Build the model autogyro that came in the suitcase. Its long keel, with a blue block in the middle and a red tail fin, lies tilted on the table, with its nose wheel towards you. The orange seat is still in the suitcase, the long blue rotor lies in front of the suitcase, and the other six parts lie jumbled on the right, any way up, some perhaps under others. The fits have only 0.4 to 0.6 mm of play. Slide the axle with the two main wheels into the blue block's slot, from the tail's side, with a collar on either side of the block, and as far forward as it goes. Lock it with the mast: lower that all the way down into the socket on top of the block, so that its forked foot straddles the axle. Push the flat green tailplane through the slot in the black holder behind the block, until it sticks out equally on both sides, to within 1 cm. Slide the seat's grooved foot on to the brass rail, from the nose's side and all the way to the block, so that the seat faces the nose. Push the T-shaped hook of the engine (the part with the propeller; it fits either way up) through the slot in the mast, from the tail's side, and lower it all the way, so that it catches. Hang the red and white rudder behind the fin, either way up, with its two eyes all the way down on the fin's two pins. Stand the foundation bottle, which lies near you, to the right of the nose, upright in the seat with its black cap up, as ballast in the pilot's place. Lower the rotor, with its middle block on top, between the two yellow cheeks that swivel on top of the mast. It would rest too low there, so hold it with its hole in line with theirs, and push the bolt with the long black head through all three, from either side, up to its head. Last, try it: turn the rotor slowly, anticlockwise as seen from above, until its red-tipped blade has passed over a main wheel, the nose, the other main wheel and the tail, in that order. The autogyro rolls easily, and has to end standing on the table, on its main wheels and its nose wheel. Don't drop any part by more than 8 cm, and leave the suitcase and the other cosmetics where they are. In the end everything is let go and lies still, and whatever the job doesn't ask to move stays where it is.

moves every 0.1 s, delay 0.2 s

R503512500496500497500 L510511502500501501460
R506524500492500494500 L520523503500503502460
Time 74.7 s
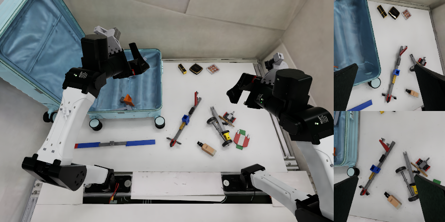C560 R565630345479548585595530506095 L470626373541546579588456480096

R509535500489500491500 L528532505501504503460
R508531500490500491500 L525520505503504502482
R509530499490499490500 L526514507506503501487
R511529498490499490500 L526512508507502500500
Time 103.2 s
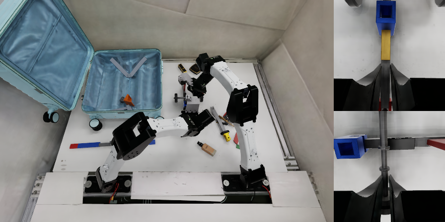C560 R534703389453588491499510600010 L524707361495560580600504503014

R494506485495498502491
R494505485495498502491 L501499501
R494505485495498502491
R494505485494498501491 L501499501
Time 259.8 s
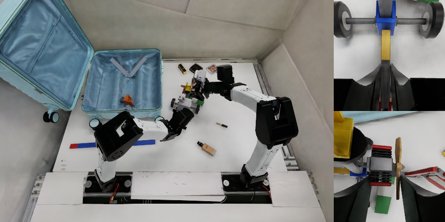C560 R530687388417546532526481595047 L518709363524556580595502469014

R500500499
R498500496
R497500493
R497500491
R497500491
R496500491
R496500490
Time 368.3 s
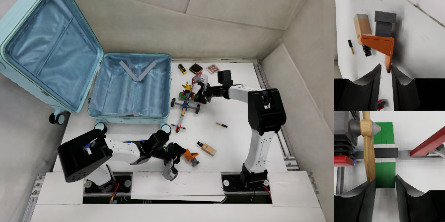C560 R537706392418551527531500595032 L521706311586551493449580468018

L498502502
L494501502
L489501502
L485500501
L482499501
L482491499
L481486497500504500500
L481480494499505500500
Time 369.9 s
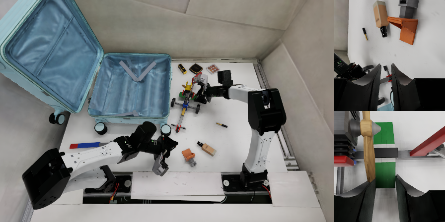C560 R537706392418551527531500595032 L510692314586551497451581468018

L500497494498504500500
L501496495499504500500
L502494497
L503494499
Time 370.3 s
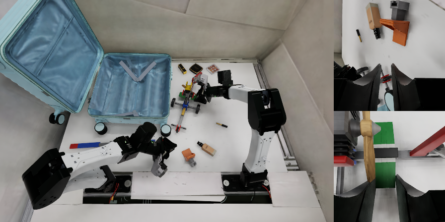C560 R537706392418551527531500595032 L509693313585553493448579467018

L502496500
hold
hold
hold
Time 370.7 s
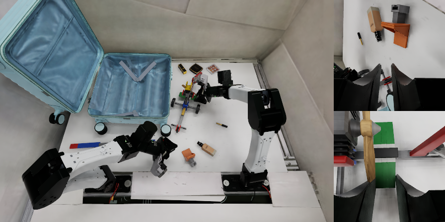C560 R537706392418551527531500595032 L509692312585552492448579468018

L500492508496493500534
L500486516491486501534
L499480522487480502525
L497479526484476503500
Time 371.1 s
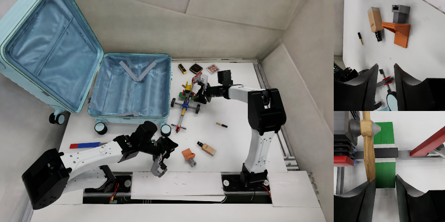C560 R537706392418551527531500595032 L510691313585552492449579467039

L493483525482474504500
L490486524481472504500
L488487523481471504500
L487485522481471503500
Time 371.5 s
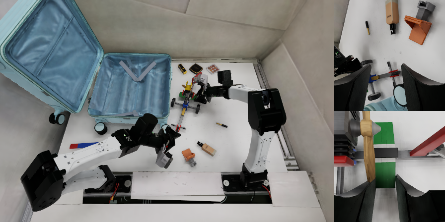C560 R537706392418551527531500595032 L511681320587550502458574447052

L487483522481471502500
L486482521481471501500
L485482520481471501500
L485482519481471500500
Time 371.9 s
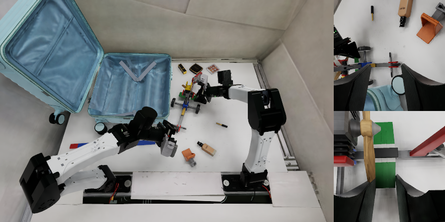C560 R537706392418551527531500595032 L510675324585551511470565430052

L485484519482471500500
L485486519482471500500
L486491520481471501500
L487495521481470502500
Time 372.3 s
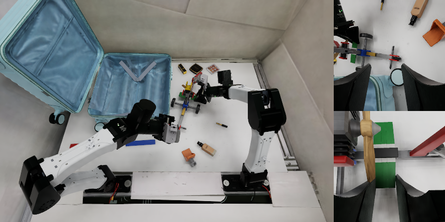C560 R537706392418551527531500595032 L507667329583552521489552416052

L488501523481471503500
L489508524480471505500
L488509524480471505500
L489508524481470505500
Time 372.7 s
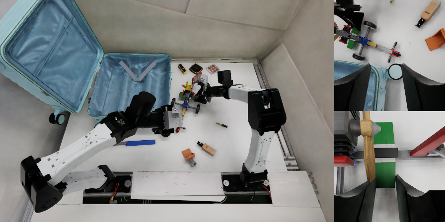C560 R537706392418551527531500595032 L505662334576556531511536407052

L489506523483470504500
L489506523483470504500
L488507524484469503500
L487507524484469503500
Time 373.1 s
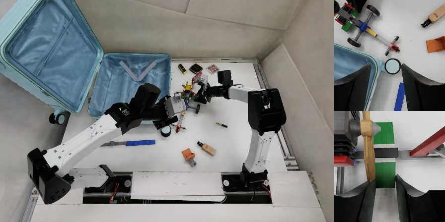C560 R537706392418551527531500595032 L504662339568563537529522407052

L487507523485469503500
L487506523486469503500
L488506523487468503500
L487506523487468503500
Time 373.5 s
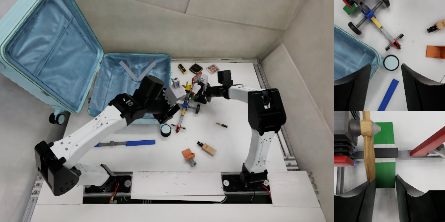C560 R537706392418551527531500595032 L502661345557570542553507416052

L487506523488468503500
L486507524489468503500
L486507523489467503500
L485507523490467503500
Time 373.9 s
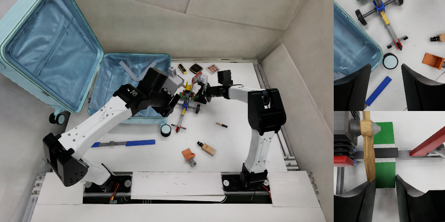C560 R537706392418551527531500595032 L500660351546576546573498431052

L485507523491467503500
L484508523492467503500
L483508523493466503500
L483508524493466503500
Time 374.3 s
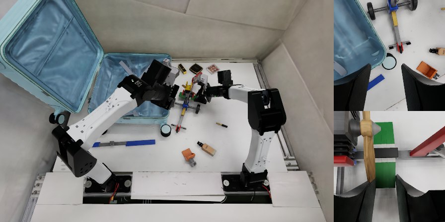C560 R537706392418551527531500595032 L498660355536580548586492450052

L484510524494468503500
L485512525495470504500
L488518525497474504500
L491522526498478505500
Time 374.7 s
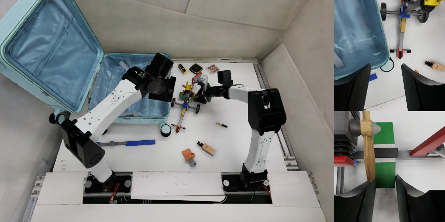C560 R537706392418551527531500595032 L496660362523584550597487477052

L495526526499484505500
L497526526501488505500
L498523524502491504500
L498516521504493503500
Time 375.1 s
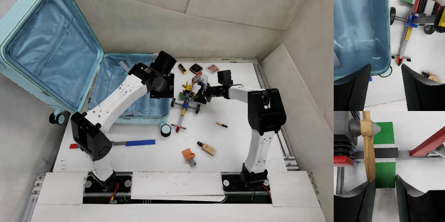C560 R537706392418551527531500595032 L496666366515587548599488491052

L499514521505494503500
L499514520505495503500
L499517520504495504500
L498519519503495504500
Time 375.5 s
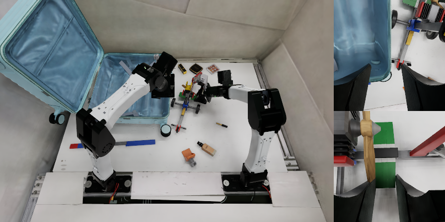C560 R537706392418551527531500595032 L497668369514586549599488493052

L497519519503495504500
L497518518503495504500
L497517518503495504500
L497516516503496504500
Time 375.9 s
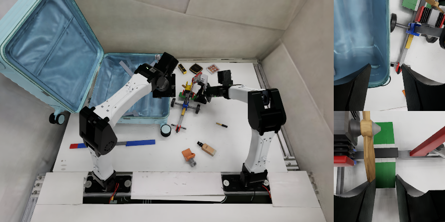C560 R537706392418551527531500595032 L498670371514586549599488493052

L496514514503496504500
L495511513503496504500
L495510511503496504500
L495510511503496504500
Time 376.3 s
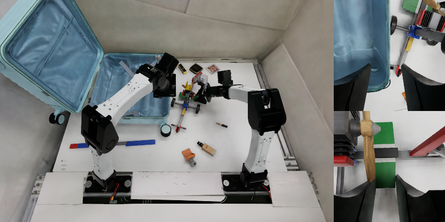C560 R537706392418551527531500595032 L498672372514586549599488493052

L495510511503496504500
L495510510503496504500
L495508507502497503500
L496506503501498502500
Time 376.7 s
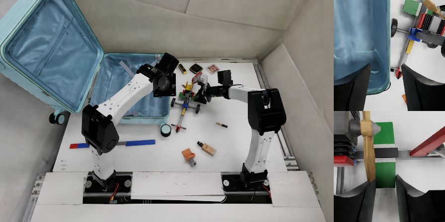C560 R537706392418551527531500595032 L498673374512585551599489495052

L497504500
L499502499
hold
hold
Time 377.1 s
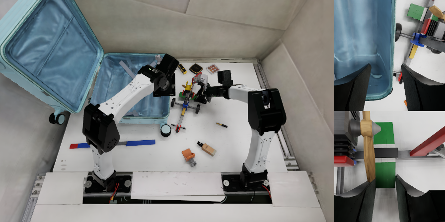C560 R537706392418551527531500595032 L497674375509585552600492496052

L500500498
hold
hold
L501498499
L501498499
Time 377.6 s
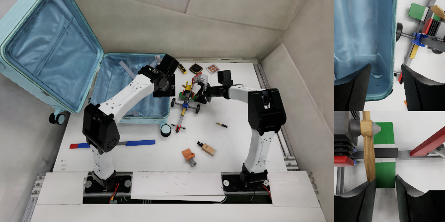C560 R537706392418551527531500595032 L497675375509585552600492497052

L501498499
L501498499
L506507500
L510515502
L513523504
L512528506
L511523505
L509520505
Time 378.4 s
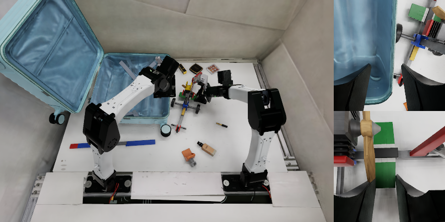C560 R537706392418551527531500595032 L497679376509585552600491498052

L507516505
L506512504
L505514503
L505514503
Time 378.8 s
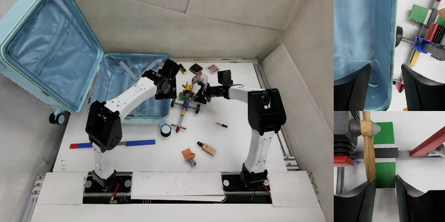C560 R537706392418551527531500595032 L498683378509585552600491498052

L505515503
L504516503
L504516503
L503516503
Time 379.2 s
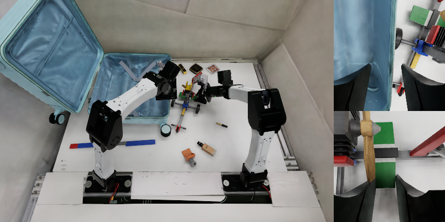C560 R537706392418551527531500595032 L499686378509585552600491498052

L503513502
L502510502
L503507501
L502507501
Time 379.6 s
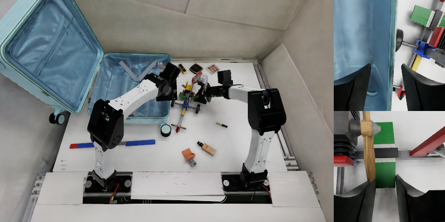C560 R537706392418551527531500595032 L499688379509585552600491498052

L502507500
L501507500
L501507499
L500505499
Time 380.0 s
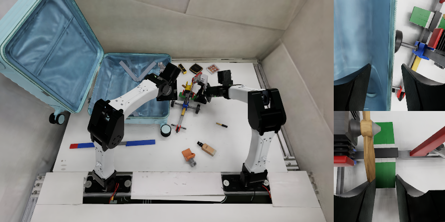C560 R537706392418551527531500595032 L500688379509585552600490498052

hold
hold
hold
L501499500500500500460
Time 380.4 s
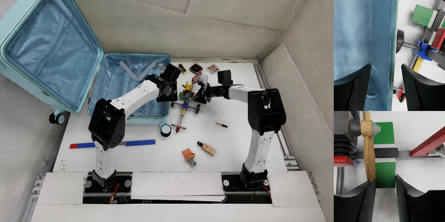C560 R537706392418551527531500595032 L500690379509585552600491498052

L501499500500500500460
L501499500500500500460
L496499500500499502485
L497499499499500501486
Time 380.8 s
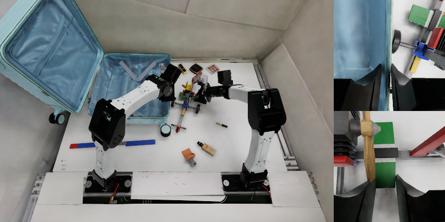C560 R537706392418551527531500595032 L501690379510585552599490497015

L497500499499500501486
L497500499
L499500499
L499500498
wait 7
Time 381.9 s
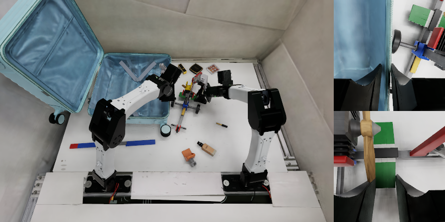C560 R537706392418551527531500595032 L501690379510585552599490497015

L492500503501498503490
L486500506502496505490
L478500510503495507490
L471500513503493509490
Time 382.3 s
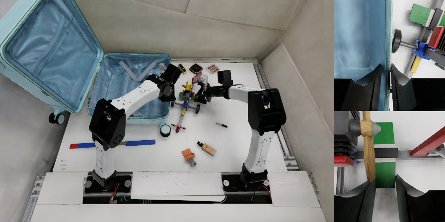C560 R537706392418551527531500595032 L501690379509585551600491496015

L470500515503493508490
L470500517504492508490
L468499520504492507490
L466499523504491507490
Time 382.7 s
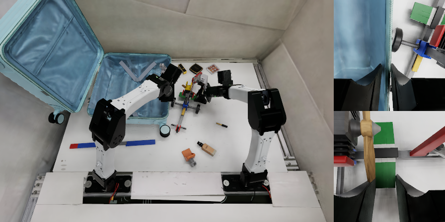C560 R537706392418551527531500595032 L500690378509586551600492496015

L464499525504491507490
L463499527505490507490
L462499529505490506490
L462499530505490506490
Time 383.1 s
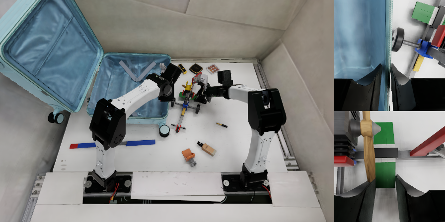C560 R537706392418551527531500595032 L499690379508586550600493496015

L462499531505489506490
L462499531506489505490
L462499530506489505490
L463499530506490505490
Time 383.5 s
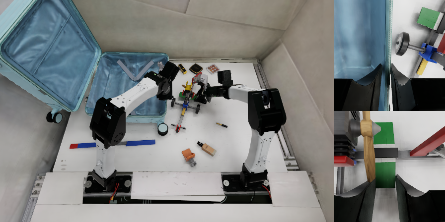C560 R537706392418551527531500595032 L496690382506586550600494498015

L463499530506489505490
L463498531506489504490
L463498532506489504490
L463498532506489504490
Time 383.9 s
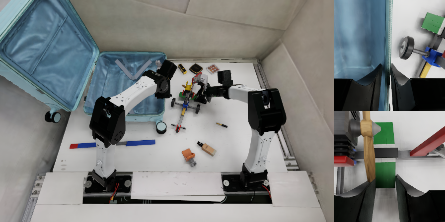C560 R537706392418551527531500595032 L494690383505586550600495499014

L463498532506489504490
L464498531506489504490
L466498528506490504490
L469498525506491504490
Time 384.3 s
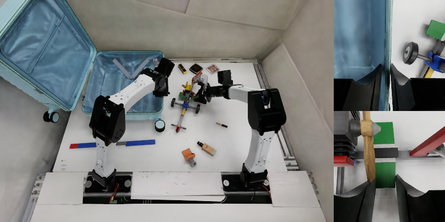C560 R537706392418551527531500595032 L491690387504586550600495501014

L470498523506491504490
L472498522506491504490
L478498520505493502490
L484498518505494501490
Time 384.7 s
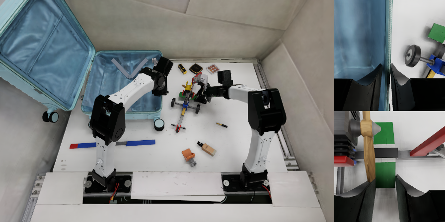C560 R537706392418551527531500595032 L490690388504586550600495501014

L489499516504495499490
L492499514504495499490
L495499513504496498490
L498498512503497497490
L500499511503497496490
L503499510503498496490
L506499509503499495490
L506499508502499495490
L506499509502499495490
L506499509502499495490
L506498509503499495490
L506498509503499495490
L506499509503499495490
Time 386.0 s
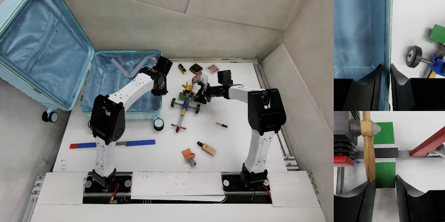C560 R537706392418551527531500595032 L490690388503586550600495502014

L506499508503499495490
L506499508503499495490
L505499508503499495490
L505498508503499495490
L505499508503499495490
L505499508503499495490
L505498508503499495490
L505498508503499495490
L504497508503499497490
L503495508504499498490
L503493512505498497490
L503492516506498496490
L503492518506497496490
L504492520506497496490
L504492522506497496490
L505492522506496496490
L505492519506497497490
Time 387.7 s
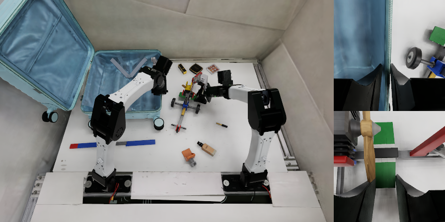C560 R537706392418551527531500595032 L490690389503586550600495503014

L505492516506498497490
L505492513506498497490
L506492512506499497490
L506494510505499497490
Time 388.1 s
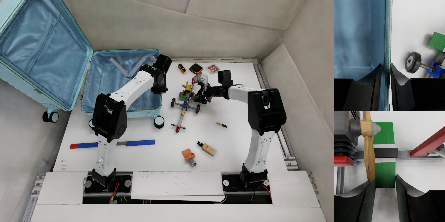C560 R537706392418551527531500595032 L489690391502586550600495504014

L506495507504500498490
L506496506503500498490
L505497503502500498490
L505499501501500499490
L504499500
L504499500
L504499500
L504499500
L504499500
L504499500
L504499500
L504499500
L504499500
L504499501
L504499500
L503499501
L503499501
L503499501
L503499501
L503499501
L502499501
L502499501
L502499501
L502499501
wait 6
L501499501500500499540
L500499501500500500540
L500499500500501500540
L494505490495503504516
L491507486493503506512
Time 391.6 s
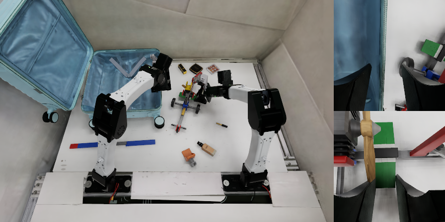C560 R537706392418551527531500595032 L492688395505583556599489507054

L491507486493503506507
L492499485493503506500
L492491487494503505500
L494480489496502504500
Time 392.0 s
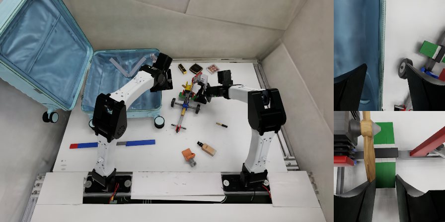C560 R537706392418551527531500595032 L491689394504584554599491506066

L496472491497501502500
L496467489497501502500
L495463487497501502500
L496462480496500502500
